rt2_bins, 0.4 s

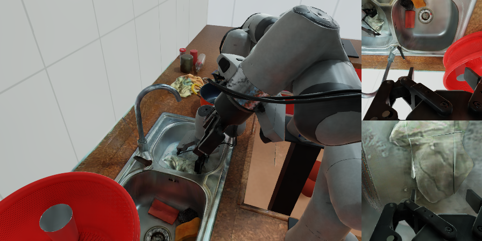R 425 -26 -131, -1 1 -100, -11 -99 -1, 87. L 351 358 393, 48 -3 -88, 0 100 -3, 88. Camera 250 799 793, 26 -75 -60, -94 -33 0

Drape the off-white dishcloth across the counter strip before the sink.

0 128 128 120 128 128 128 0 128 128 128 128 128 128 0
